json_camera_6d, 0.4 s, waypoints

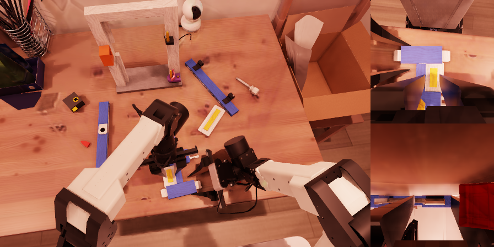R 26 188 729, -84 37 40, 21 90 -39, 52. L -44 145 689, 7 68 73, -97 21 -10, 24. Camera 752, 0 -40 -91
{"right": {"position": [0.026, 0.188, 0.729], "rotation": [0.506, 0.246, 0.827, 0.207, 0.896, -0.394], "gripper": 0.052}, "left": {"position": [-0.044, 0.145, 0.689], "rotation": [0.225, 0.701, -0.677, -0.972, 0.213, -0.102], "gripper": 0.024}}

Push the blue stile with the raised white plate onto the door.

{"right": {"position": [0.031, 0.169, 0.697], "rotation": [0.474, 0.272, 0.837, 0.217, 0.886, -0.411], "gripper": 0.053}, "left": {"position": [-0.069, 0.115, 0.687], "rotation": [0.190, 0.771, -0.608, -0.977, 0.211, -0.037], "gripper": 0.023}}
